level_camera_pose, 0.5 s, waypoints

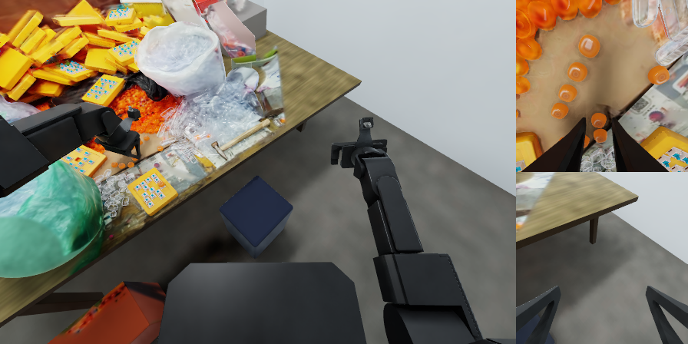R 296 513 388, 8 55 83, 99 -14 -1, 99. L -389 558 377, 1 100 2, 96 -1 -28, 30. Base. Camera 584, 2 87 49, 100 -2 0
R574628347508555583599486499099 L403640344501600502596499472030 B500500500

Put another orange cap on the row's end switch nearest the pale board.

L402640344501600502596500472030
